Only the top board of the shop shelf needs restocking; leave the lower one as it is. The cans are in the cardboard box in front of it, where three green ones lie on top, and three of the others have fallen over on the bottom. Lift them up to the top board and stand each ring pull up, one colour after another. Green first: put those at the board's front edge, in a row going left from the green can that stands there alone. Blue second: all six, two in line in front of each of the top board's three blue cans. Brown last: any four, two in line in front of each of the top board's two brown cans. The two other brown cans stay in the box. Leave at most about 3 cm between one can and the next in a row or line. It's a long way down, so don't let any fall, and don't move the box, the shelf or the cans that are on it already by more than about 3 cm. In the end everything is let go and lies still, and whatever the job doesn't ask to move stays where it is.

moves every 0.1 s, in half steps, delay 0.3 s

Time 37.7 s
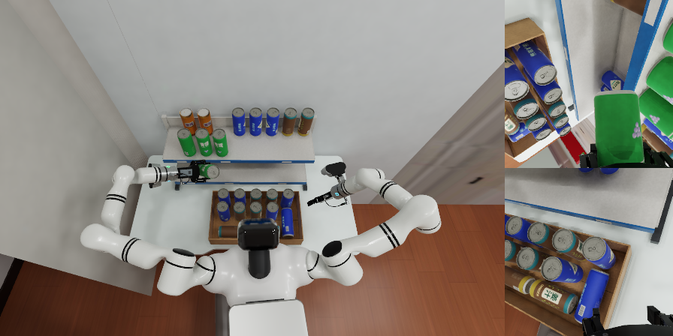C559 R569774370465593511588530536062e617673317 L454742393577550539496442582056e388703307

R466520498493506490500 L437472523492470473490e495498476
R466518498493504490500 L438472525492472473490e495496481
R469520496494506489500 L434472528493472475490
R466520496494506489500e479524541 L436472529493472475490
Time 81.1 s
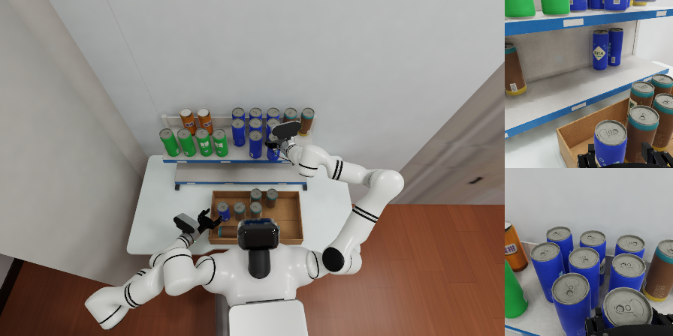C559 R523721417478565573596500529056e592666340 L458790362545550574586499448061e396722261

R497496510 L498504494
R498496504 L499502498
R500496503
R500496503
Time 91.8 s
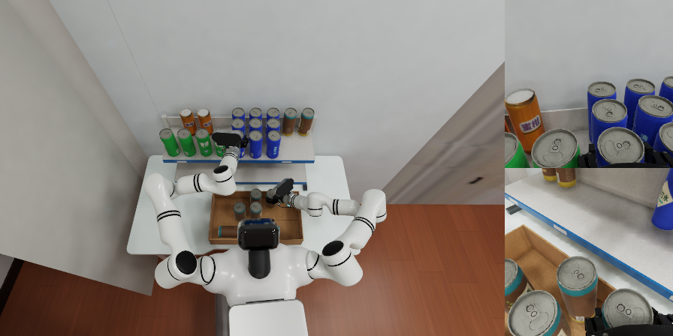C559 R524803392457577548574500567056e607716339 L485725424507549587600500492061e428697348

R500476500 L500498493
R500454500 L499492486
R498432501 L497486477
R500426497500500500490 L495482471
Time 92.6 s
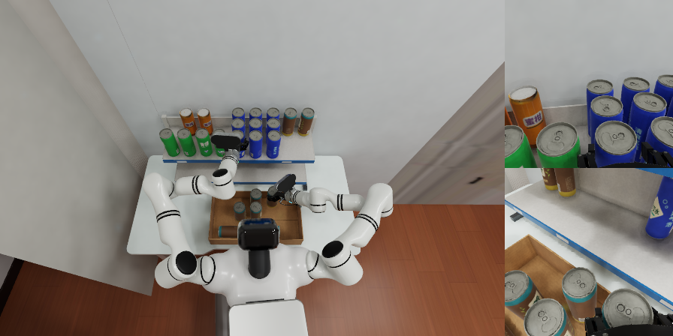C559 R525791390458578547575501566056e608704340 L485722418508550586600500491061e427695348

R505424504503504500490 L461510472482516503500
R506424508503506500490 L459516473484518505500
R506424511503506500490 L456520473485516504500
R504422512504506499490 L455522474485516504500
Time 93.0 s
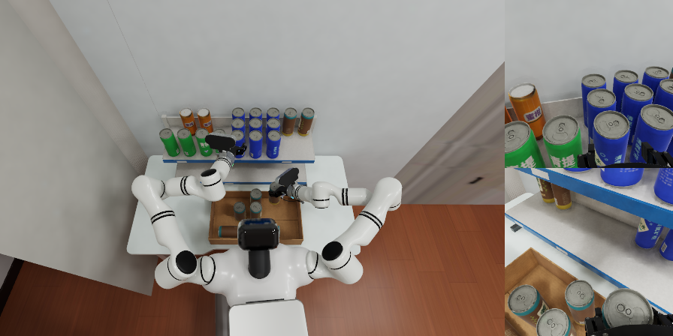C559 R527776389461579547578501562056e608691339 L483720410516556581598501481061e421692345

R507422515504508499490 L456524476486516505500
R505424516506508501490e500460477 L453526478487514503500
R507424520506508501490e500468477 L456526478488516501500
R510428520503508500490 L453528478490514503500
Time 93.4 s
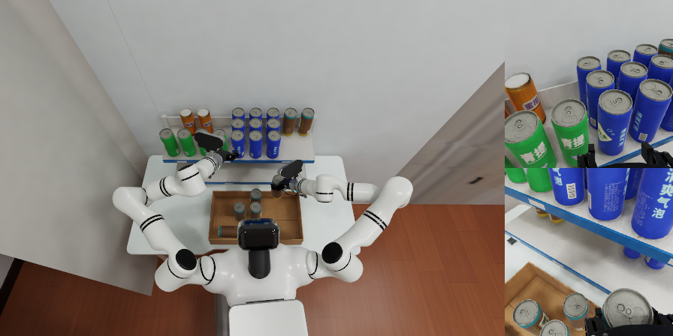C559 R529762390464579550582501558056e607679335 L476723404525565572594502466061e409693337

R511428521503510500490 L455528477490512503500
R510426523504510502490 L457528477491514502500
R513426520504508502490 L459528479493514500500
R514426522504508502490 L457528477491512502500
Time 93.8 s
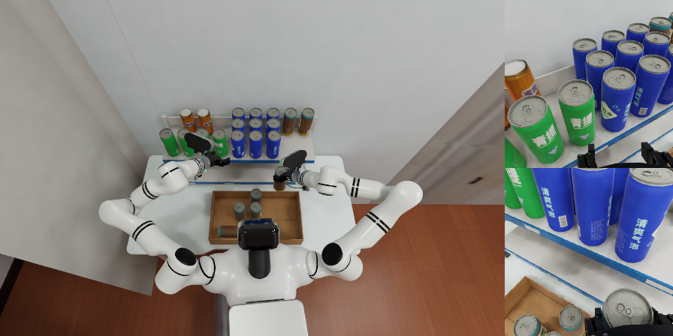C559 R531749393467578553585500553056e607671330 L468728399532570564589502454061e400697329

R517428522503510500490 L459528476493512500500
R517430522503508500490 L461526475493512500500
R518432529501508502490 L459530473493512500500
R520436535501508502490 L461526475494514499500
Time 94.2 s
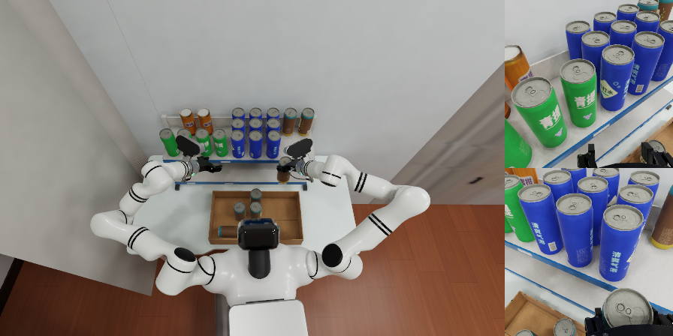C559 R535735397471578556588500547056e607666327 L461732395538573557582501443061e394701321

R518446544501506502490 L462528474496512498500
R518456549502506503490 L464528472496512498500
R517470558502506503490 L464530470494512499500
R513482563 L464528472496510498500
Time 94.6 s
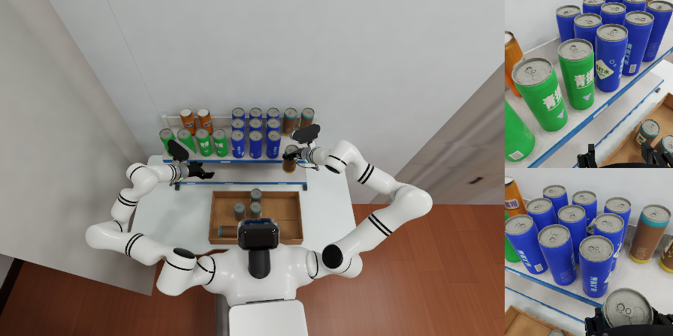C559 R540723404475578557591499541056e605664326 L454737390544575550575501434061e391705314

R508494567501504502490 L465526471499512498500
R504500568 L465526471498512497500
R498500540 L481518482496504498500
R491502535503500500490 L482516483499502498500
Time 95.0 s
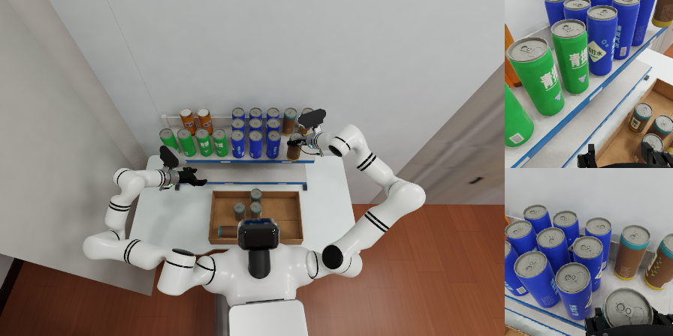C559 R545718416476577559593500537056e603666331 L447742384548575545567501426061e389709307

R490504543 L481514482502508499500
R491504545503502500490 L478518481496506498500
R489500526 L487510490
R485500519 L491506492499502498500
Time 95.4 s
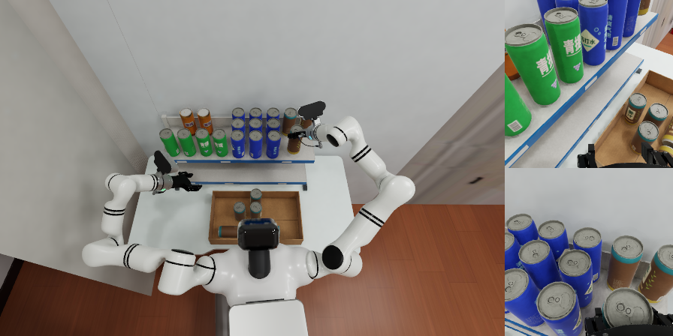C559 R546719425478577559593500536056e599668336 L442745380551575542563501422061e388712303

R486500521 L490508490502504499500
R487502523 L489510489
R487498520 L490508490499502498500
R488498517 L492506493
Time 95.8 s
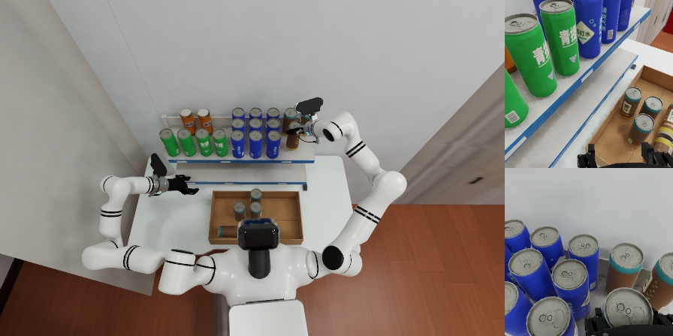C559 R545720430478577560594500534056e596670340 L439747378553575540560500420061e388713301

R489498516 L494506495499502498500
R489500516 L494506492
R489498516 L492506493499502498500
R490496510 L495504496
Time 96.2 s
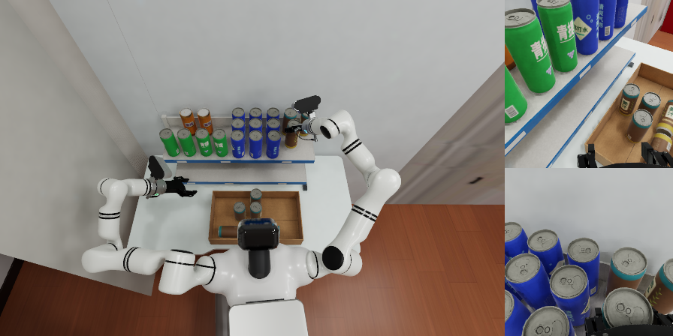C559 R544721433478577560594500534056e593671342 L438748376554575539558501419061e388714300

R492494506
R495494504
R496494505
R496494505
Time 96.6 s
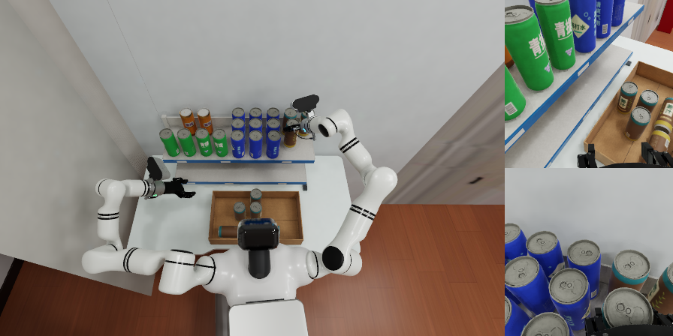C559 R543722435478577560594500534056e592672344 L437748375555574538557500418061e388714299

R496494505
R497496502
R498496501
hold
hold
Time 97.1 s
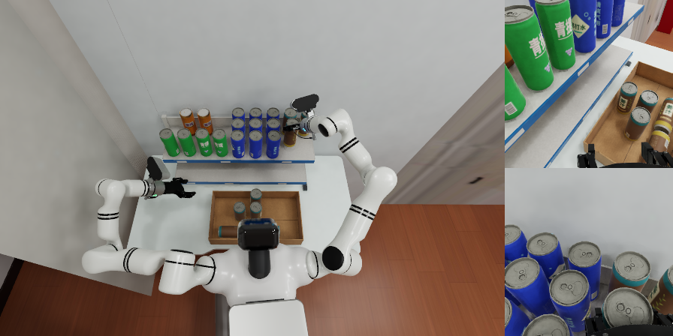C559 R542722436478577560594500535056e592672344 L437749375555574538557500418061e388714299

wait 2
R499506506
R500510513
R500514513
R502514509
R500516507
R502518506
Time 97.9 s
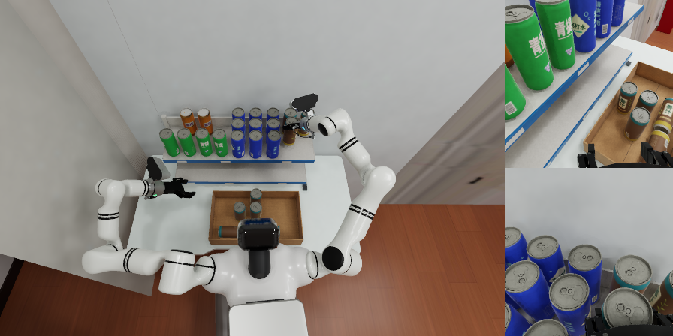C559 R542722437478576561594500535056e591673344 L437749375555574538557500418061e388714299

R502518503
R503512500
R500508497
R499506498
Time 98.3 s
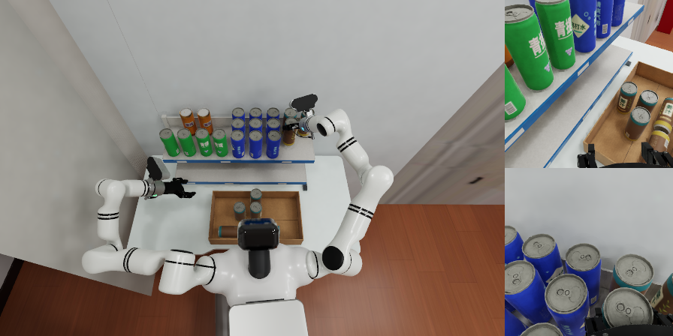C559 R542724439478576561594500535056e591674345 L437749375555574538557500418061e388714299

hold
hold
hold
hold
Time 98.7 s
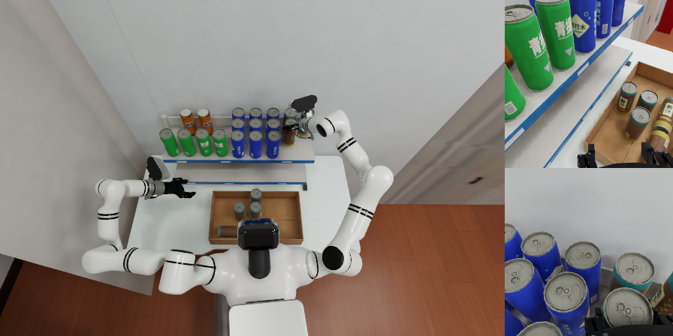C559 R542725439478576560594500535056e591674345 L437749375555574538557500418061e388714299

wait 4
R500500500500502500514
R500500500500502500507
R500498500500500500505
hold
R503502498
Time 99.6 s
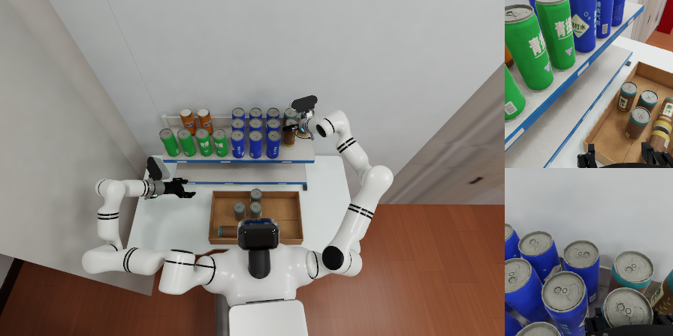C559 R542726439478576561594500534058e591674345 L437749375555574538557500418061e388714299

hold
hold
R504490492
R507480482
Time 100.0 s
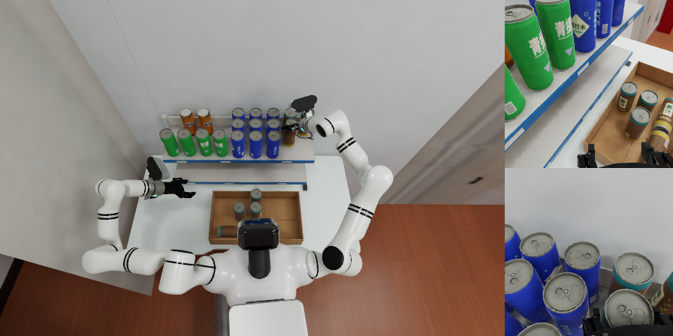C559 R542725439478576561594500534061e591674345 L437749375555574538557500418061e388714299

R510460470
R514448462
R518472451502502496500
R518504441500504493500
R515528441498502491500
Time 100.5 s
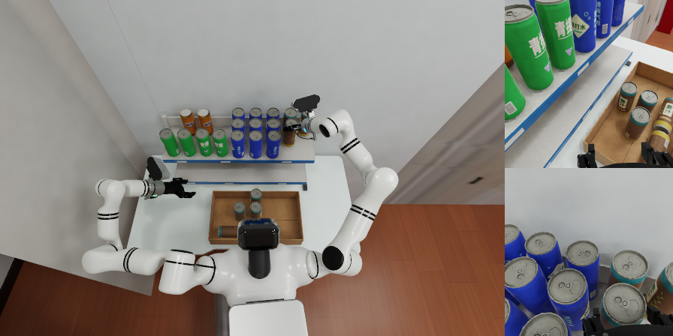C559 R544721434478577560594500534061e593672342 L437749375555574538557500418061e388714299

R513534447498502491500
R501542452497502492500
R492546456497500492500
R480550460498498494500
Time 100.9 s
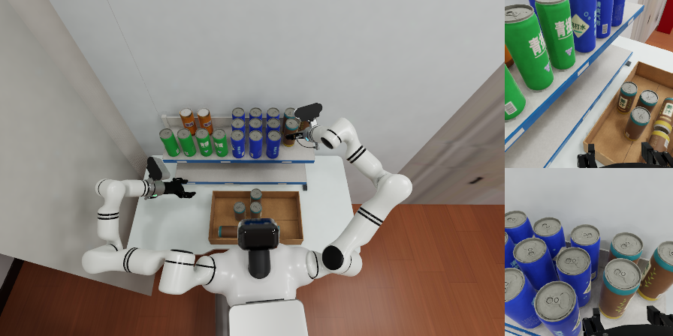C559 R545722422482578560595497532061e598668336 L437749375555574538557500418061e388714299

R476550465498498497500
R468552469498496497500
R465554471498496497500
R462554471498496497500
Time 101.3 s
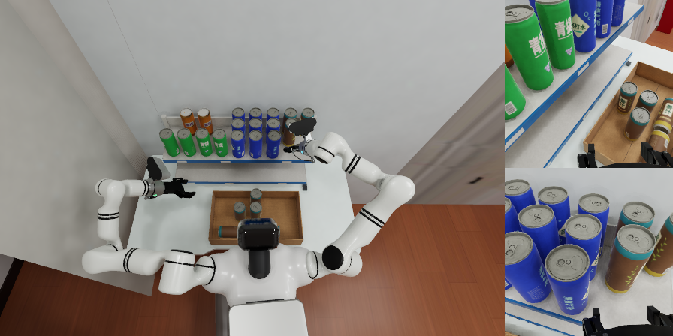C559 R543731413486580558595494531061e599667335 L437749375555574538557500418061e388714299

R461554472498496497500
R461554472496494498500
R460554470497492500500
R462556471497494500500
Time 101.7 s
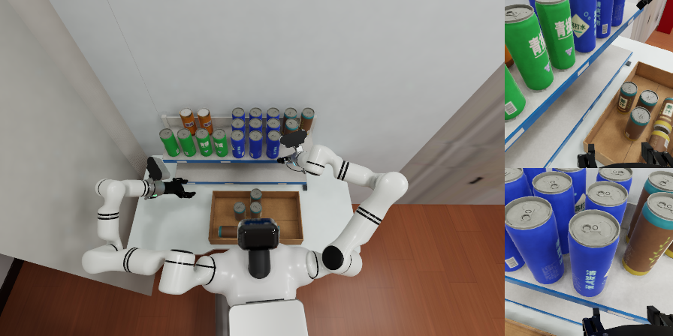C559 R537742408487581557595494531061e597669339 L437749375555574538557500418061e388714299

R464558470497494500500
R464558470
R464560470498494501500
R465560471498494501500
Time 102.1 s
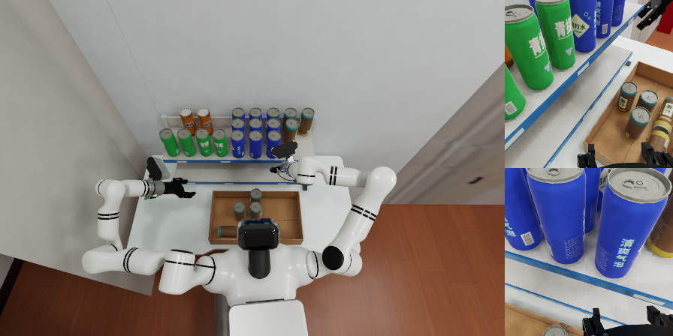C559 R530753402485582555594494534061e592673344 L437749375555574538557500418061e388714299

R465560471497494502500
R465560471497494500500
R467562470498494501500
R464560470497494502500e477558523
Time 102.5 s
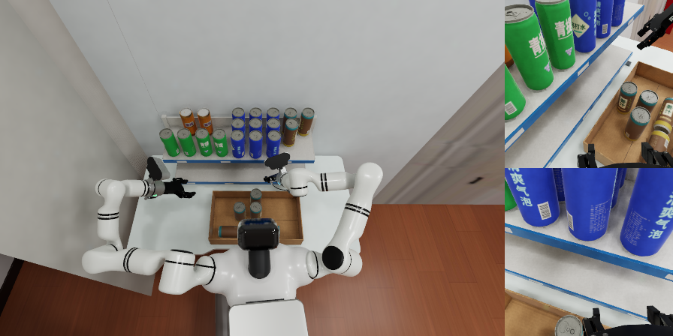C559 R523765397483582554593496536061e588679349 L437749375555574538557500418061e388714299

R467562470497494502500
R468556472
R474548472498496501500
R475536477
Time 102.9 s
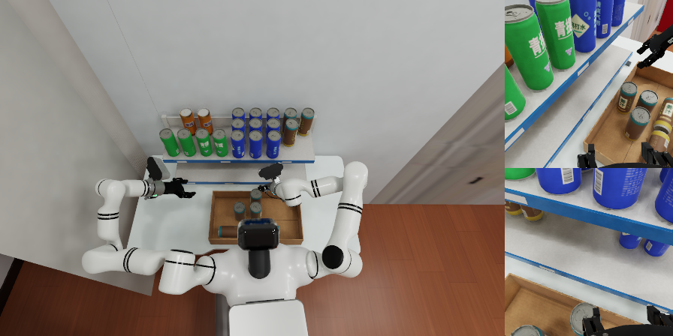C559 R517776392480583553592498538061e582688353 L437749375555574538557500418061e388714299

R486522485
R489516489501498502500e497532502
R491516492e497536502
R489520483
